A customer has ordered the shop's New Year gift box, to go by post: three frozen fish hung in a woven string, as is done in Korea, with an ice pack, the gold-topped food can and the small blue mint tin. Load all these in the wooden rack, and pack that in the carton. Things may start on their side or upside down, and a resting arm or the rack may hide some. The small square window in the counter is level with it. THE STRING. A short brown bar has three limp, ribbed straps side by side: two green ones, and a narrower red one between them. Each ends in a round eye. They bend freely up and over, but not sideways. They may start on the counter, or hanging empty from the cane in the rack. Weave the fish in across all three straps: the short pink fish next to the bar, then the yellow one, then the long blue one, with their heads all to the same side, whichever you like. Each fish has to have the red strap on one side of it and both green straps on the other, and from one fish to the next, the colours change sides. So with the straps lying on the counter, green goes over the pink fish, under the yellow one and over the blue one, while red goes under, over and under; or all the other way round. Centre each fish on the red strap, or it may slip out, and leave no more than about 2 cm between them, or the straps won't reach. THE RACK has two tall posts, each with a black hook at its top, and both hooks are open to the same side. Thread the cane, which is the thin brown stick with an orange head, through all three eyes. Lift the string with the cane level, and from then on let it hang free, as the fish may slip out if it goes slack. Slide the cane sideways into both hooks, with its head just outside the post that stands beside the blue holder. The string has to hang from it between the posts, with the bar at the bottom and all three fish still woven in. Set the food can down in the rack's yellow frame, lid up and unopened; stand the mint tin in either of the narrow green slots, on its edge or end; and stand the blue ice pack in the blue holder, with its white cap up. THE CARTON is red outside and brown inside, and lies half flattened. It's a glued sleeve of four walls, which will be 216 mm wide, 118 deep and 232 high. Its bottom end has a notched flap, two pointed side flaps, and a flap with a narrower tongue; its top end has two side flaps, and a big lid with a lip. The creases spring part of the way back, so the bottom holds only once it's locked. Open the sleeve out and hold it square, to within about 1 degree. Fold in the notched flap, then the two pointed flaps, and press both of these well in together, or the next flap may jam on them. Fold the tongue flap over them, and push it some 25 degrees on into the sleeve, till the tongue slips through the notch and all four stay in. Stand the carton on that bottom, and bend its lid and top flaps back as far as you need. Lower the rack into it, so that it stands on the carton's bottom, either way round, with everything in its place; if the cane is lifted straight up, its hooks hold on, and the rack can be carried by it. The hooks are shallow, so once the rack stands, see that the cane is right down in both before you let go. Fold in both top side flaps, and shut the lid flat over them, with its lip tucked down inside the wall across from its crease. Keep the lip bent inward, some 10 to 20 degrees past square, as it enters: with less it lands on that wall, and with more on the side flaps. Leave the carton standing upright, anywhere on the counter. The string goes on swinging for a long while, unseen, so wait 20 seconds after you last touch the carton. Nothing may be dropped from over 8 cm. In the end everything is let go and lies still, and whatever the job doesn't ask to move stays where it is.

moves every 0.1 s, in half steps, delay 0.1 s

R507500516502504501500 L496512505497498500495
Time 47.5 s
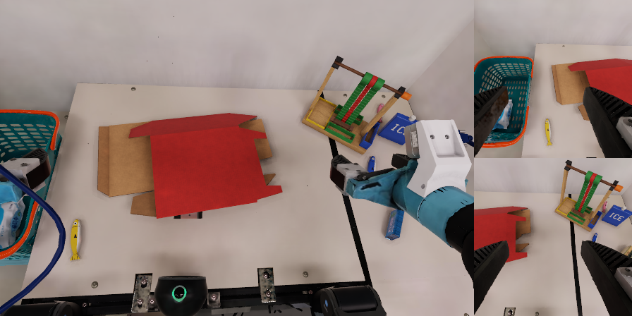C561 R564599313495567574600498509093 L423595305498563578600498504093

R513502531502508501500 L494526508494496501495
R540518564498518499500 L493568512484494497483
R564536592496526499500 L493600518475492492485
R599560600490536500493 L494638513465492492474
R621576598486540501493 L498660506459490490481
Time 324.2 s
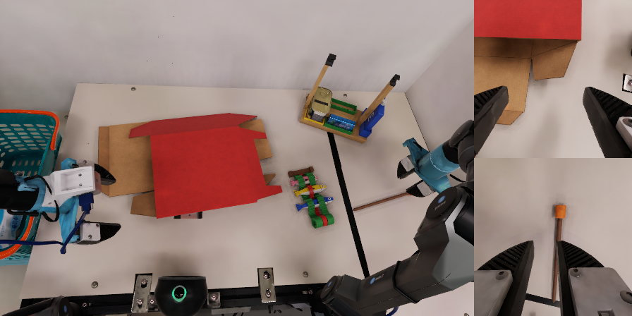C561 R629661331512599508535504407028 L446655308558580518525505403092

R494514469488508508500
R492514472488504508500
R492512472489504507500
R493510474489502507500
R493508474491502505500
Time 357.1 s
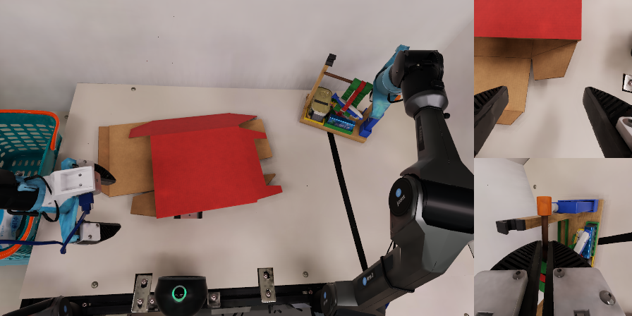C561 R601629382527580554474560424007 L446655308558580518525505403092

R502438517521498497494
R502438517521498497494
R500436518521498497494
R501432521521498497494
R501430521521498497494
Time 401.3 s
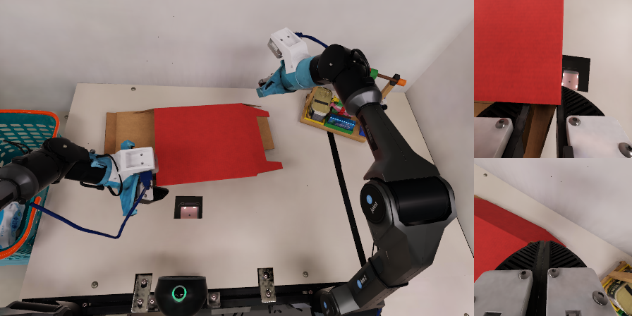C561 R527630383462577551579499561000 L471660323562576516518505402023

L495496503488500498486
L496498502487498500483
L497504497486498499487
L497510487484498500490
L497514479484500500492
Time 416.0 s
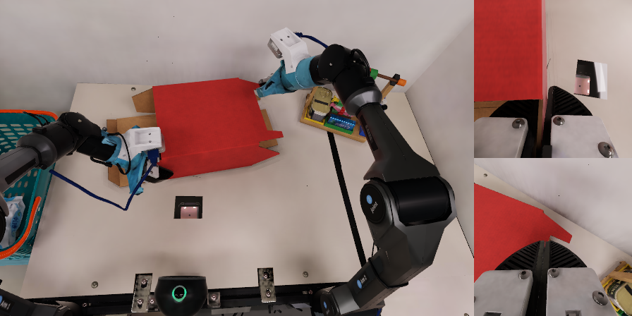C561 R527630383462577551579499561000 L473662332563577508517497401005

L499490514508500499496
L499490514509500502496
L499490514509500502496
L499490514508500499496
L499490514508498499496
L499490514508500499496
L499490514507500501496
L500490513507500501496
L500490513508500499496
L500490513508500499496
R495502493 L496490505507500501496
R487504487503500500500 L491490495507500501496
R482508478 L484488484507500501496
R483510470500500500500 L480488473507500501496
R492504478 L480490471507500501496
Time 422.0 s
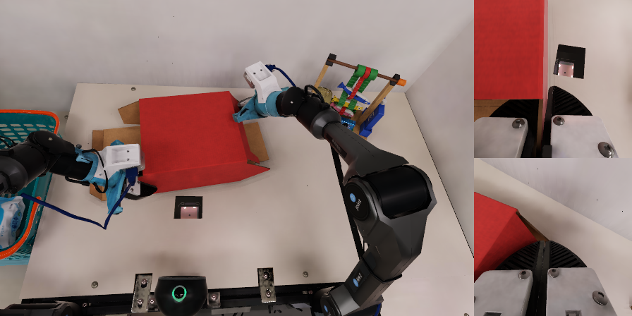C561 R517653384463574557581496558000 L465661321564577509516498401005

R493546455470474499500 L498502506
R516532462468458494500 L498504506
R536516472474448491500 L498504506
R548496498484450492500 L498504506
R559480523494456492500 L498504506
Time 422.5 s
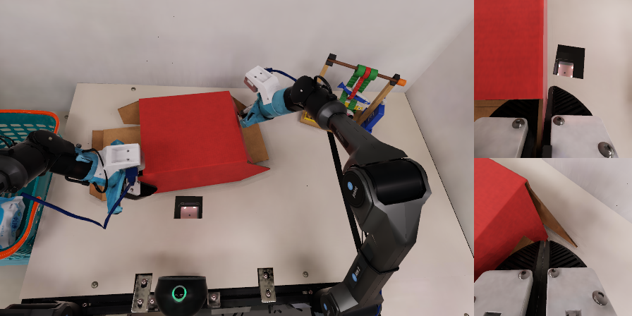C561 R519657379456582537567503574000 L465661321564576508516497401005

R551476539502472494500 L498504506
R543478546508482496500 L499502504
R524492530505490497500 L499502504
R511504512501494498500
R503508500
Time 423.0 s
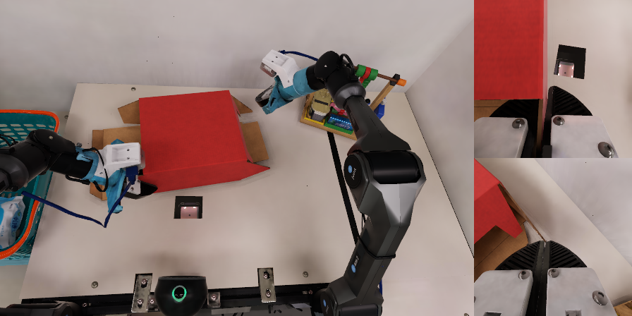C561 R528651387453582534556498583000 L465661322564576508516497401005

R501510496
R501510496
R501510496
R501510496
R501510496
R501508498
R503504500
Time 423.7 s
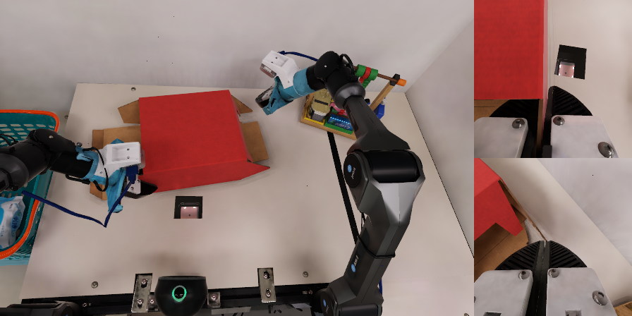C561 R528652387453582532555499584000 L465661322564576508517497401005

hold
hold
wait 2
R490496512503502503500 L499502494
R480494525505504504500 L500502490
R464494543505506507500 L500502482
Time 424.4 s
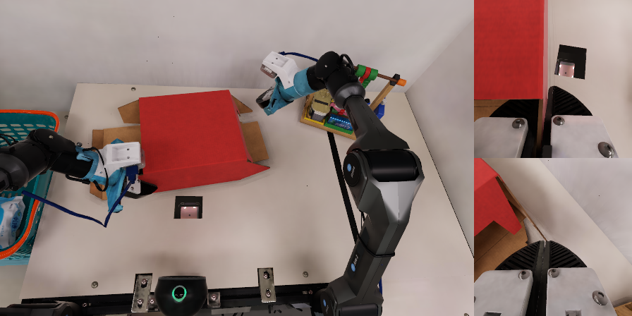C561 R529652388453582532555499584000 L465661322564577508517497401005

R451492556505510509500 L500502474
R443492559507510511500 L503500468
R440492557507510511500 L504498467
R452494546505510509500 L505498475
R464494535504508508500 L505498481
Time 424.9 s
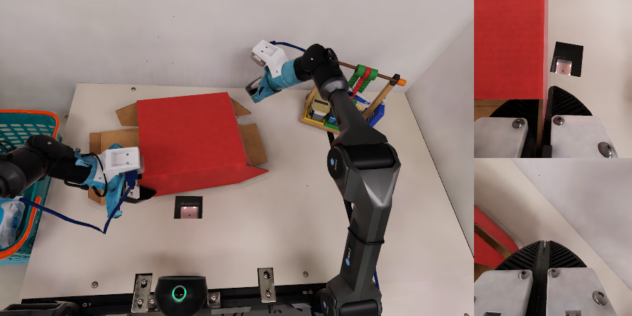C561 R520652398450579537558499581000 L464662319563577509518497402005

R478494521502506504500 L506498487
R487496513 L506498487
R493496505 L506496487
R494498501 L506498487
R494500501 L506498487
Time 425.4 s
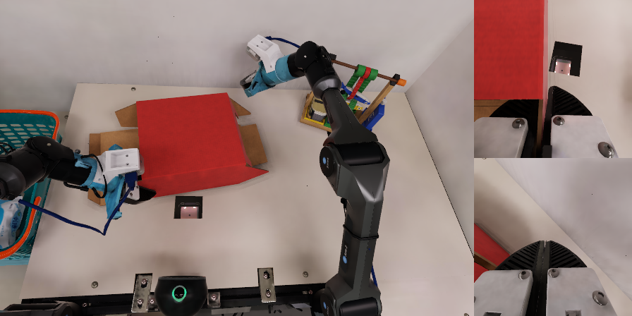C561 R517651402449577539561499580000 L464662319563577509518497402005

R494500501 L506496487
R494500501 L506496487
R494500501 L506498487
R494500501 L506496487
R496500499 L506496487
R496500499 L506496487
L506498487
L506496487
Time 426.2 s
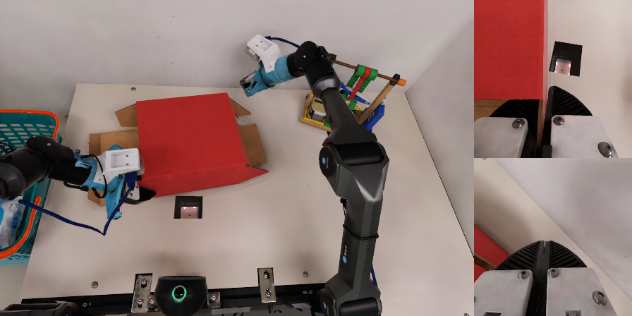C561 R517651402450577539561499579000 L464662319563577509518497402005

L506498489
L505498491
L505498491
L505498491
L505498491
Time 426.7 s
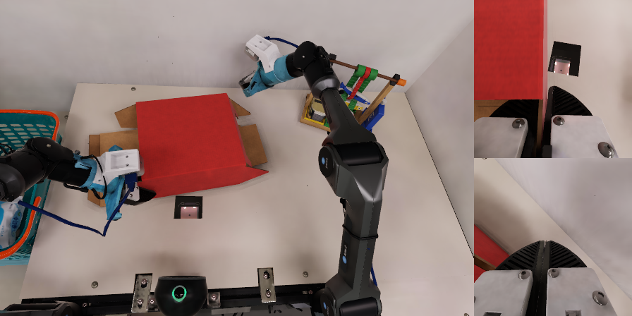C561 R516651402450577539561499579000 L464662318563577509518497402005

L505498491
L504498493
L504498495
L503498497
hold
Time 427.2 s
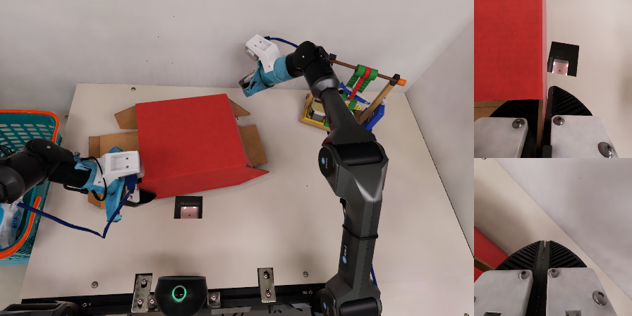C561 R516652402450577539561499579000 L464662317563577509517497402005

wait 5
R499510507503502503500
R496522515505502504500
R492544516505502504500
R486562514505500504500
R495572496
R505570481
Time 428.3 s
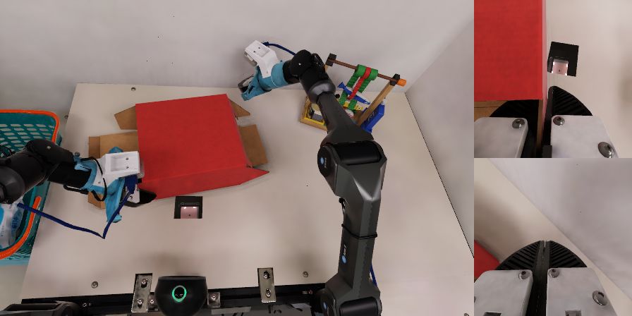C561 R516657404450575543563498578000 L464662317563577509517497402005

R520544460
R532512446
R531490437
R523490431504498501500
R506496424
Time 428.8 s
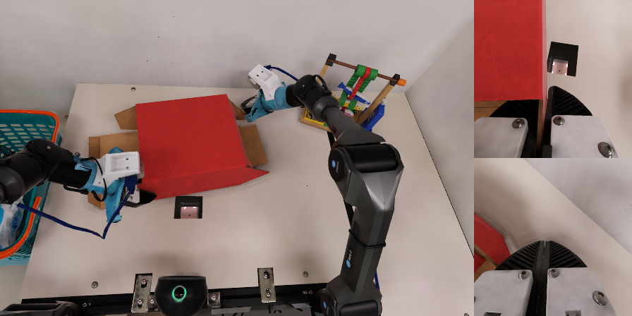C561 R520667392449576541562499578000 L464662317563577509517497401005

R491500420
R474502424500496500500
R457504426497494500500
R445508431493490502500
R440510435490486502500
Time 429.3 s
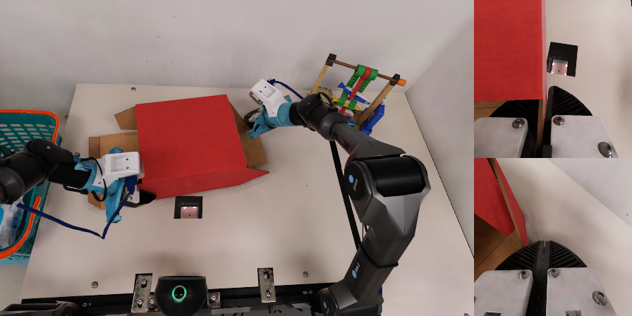C561 R521666380452575545564495577000 L465661317563577508516497401005

R451510452492488504500
R466510466492490504500
R475510474492492504500
R478510477492494504500
R478510477493494502500
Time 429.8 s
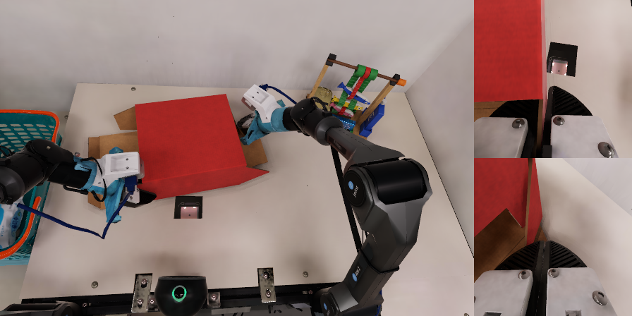C561 R517666376451576543562495578000 L465661317563577508516498401005

R478510477493492502500
R479508478493492502500
R479508478493492502500
R479510478493492502500
R479510478493492502500
R479508478493492502500
R479510478493492502500
R479510478493492502500
R491510477492490504500
R502510476491490505500
R533510476489488504500
R559508479491488505500
R574508460488480498500
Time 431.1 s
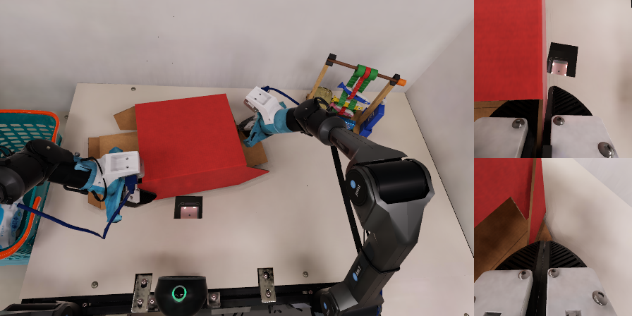C561 R519667374449577539559499581000 L465661317563577509518496402005

R575506440489472491500
R572502407490462487500
R574502385490454484500
R568498396494460485500
R560494418497468487500
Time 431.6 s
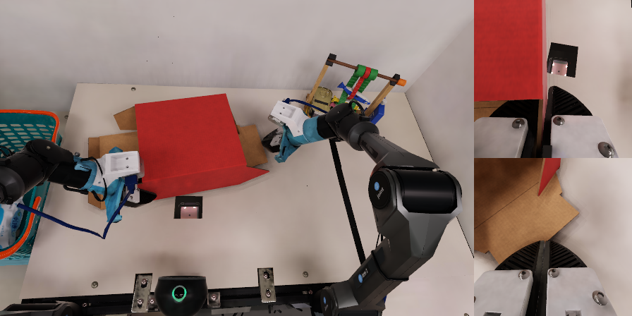C561 R536667360449582524543500590000 L465661317563577509518496402005

R545494423501482493500
R534498419501492496500
R523504403500500500500
R519506396500504500500
R508504408502506501500
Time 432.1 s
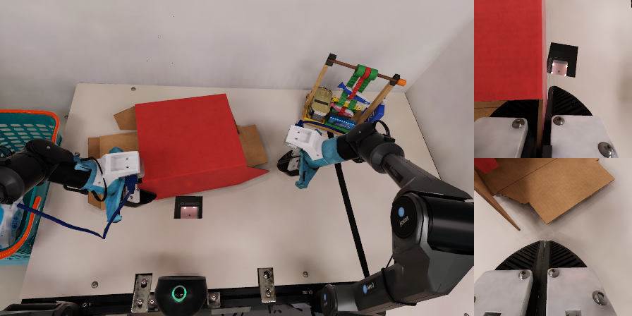C561 R544667342452585519535498594000 L465661317563577509517497402005

R496502424502506501500
R465500455
R440498479
R427496497499500504500
R427496507498500506500
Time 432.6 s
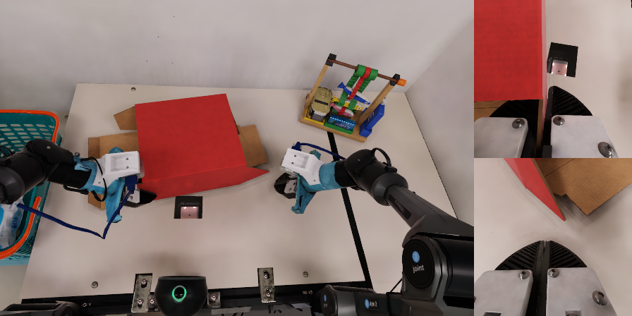C561 R540668330453586521536497593000 L465661317563577509517497402005

R449496533
R466496560497500503500
R467496574
R460498573
R447498558499500502500
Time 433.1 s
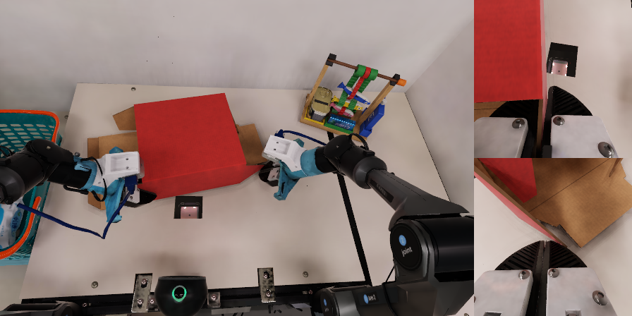C561 R530667338452585521536498593000 L465661317563577509517497401005

R439498548
R446498531
R453500519497500503500
R471500510
R479500503
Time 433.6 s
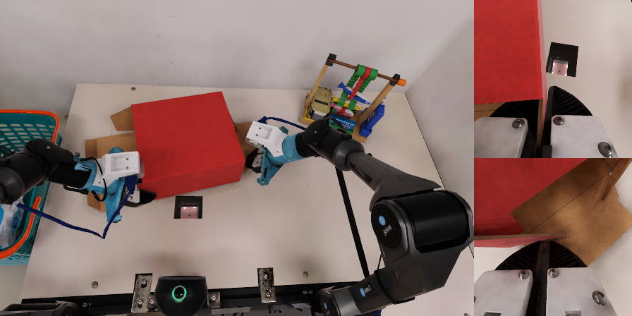C561 R522667346452585521537497593000 L465661317563577509517497401005

R484500497
R484500497
R484500497
R484500497
R485500496
R485500496
R488500495
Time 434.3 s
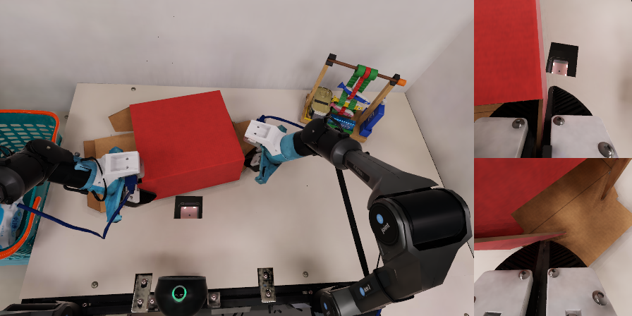C561 R521667346452585521537497593000 L465661317563577509517497402005

R488500495
R488500495
R488500495
R488500495
R491500495
R492498494
R494498495
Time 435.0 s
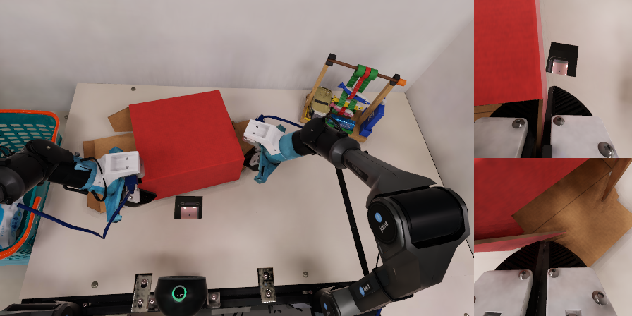C561 R520667347452585521536498593000 L465661317563577509517497402005

R494500495
R494498495
R495498493
R495498493
R495500493
R495500493
R495498493
R495498493
R506500492496500502514
R518500491495498503509
R542498496492496504516
R564498501492494504511
R560494521499480504539
